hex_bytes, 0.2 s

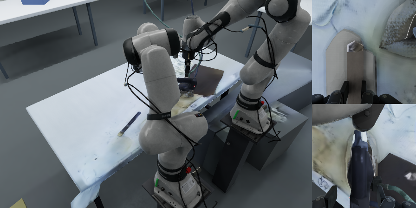R 190 781 1143, 0 100 0, 9 0 100, 64. L 5 927 1124, 0 100 1, 84 0 -55, 24. Camera 950, 0 68 74, 100 0 0

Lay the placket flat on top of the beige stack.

8048037FF8008008004737FD803803800800800FFE
